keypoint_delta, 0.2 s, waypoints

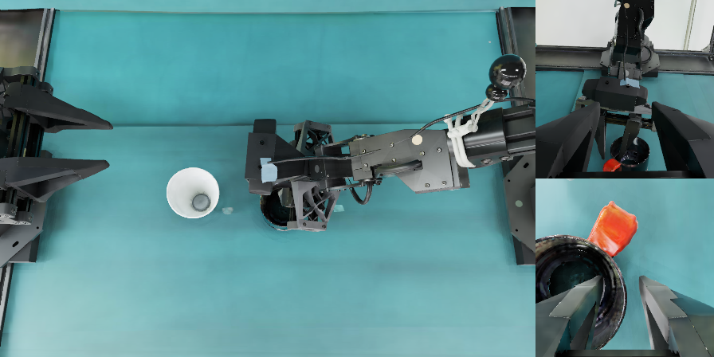R 16 629 166, -44 89 11, 8 -8 99, 24. L -175 380 142, 100 2 1, 1 -4 -100, 35. Camera 680, -2 96 27, 100 2 0

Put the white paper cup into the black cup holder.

R503497499500500496501499505 L515511508496550514492549499
